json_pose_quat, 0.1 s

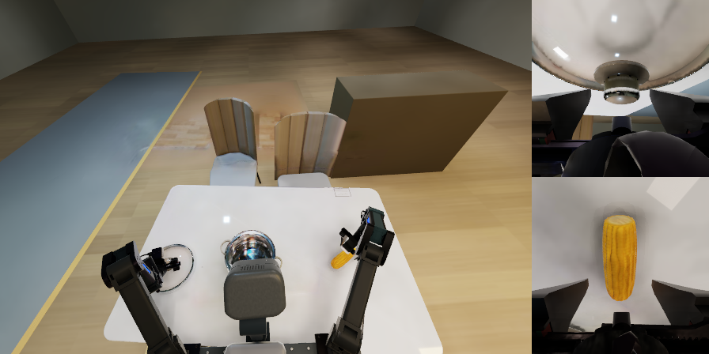R 374 -451 77, -20 33 -92, -86 -52 1, 85. L 378 457 65, 68 14 -72, -20 98 0, 74. Camera -52 -47 1088, 69 -1 -72, -5 -100 -3
{"right": {"position": [0.374, -0.451, 0.077], "rotation": [0.094, -0.854, 0.483, 0.171], "gripper": 0.085}, "left": {"position": [0.378, 0.457, 0.065], "rotation": [0.370, -0.095, 0.923, 0.039], "gripper": 0.074}}

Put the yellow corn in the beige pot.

{"right": {"position": [0.371, -0.448, 0.075], "rotation": [0.096, -0.852, 0.482, 0.180]}, "left": {"position": [0.371, 0.454, 0.057], "rotation": [0.357, -0.098, 0.928, 0.032], "gripper": 0.075}}
